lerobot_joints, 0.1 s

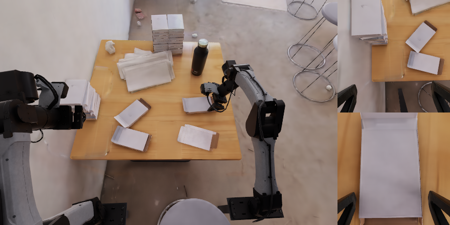R joints 4 148 133 -75 -32 -89, 487 -184 37, -4 53 -85, 100 6 -1, 98. L joints 12 77 98 -84 5 12, 276 352 305, 48 0 -88, -3 -100 -1, 98. Camera -5 48 818, 49 -3 -87, -4 -100 1
{"right_j1.pos": 4.4, "right_j2.pos": 147.6, "right_j3.pos": 133.0, "right_j4.pos": -75.3, "right_j5.pos": -31.7, "right_j6.pos": -88.6, "right_grip.pos": 100, "left_j1.pos": 12.0, "left_j2.pos": 76.9, "left_j3.pos": 98.5, "left_j4.pos": -83.8, "left_j5.pos": 5.4, "left_j6.pos": 12.1, "left_grip.pos": 100}

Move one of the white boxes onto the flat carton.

{"right_j1.pos": 4.7, "right_j2.pos": 147.6, "right_j3.pos": 133.6, "right_j4.pos": -76.2, "right_j5.pos": -31.3, "right_j6.pos": -88.3, "right_grip.pos": 100, "left_j1.pos": 12.0, "left_j2.pos": 76.9, "left_j3.pos": 98.5, "left_j4.pos": -83.8, "left_j5.pos": 5.4, "left_j6.pos": 12.1, "left_grip.pos": 100}
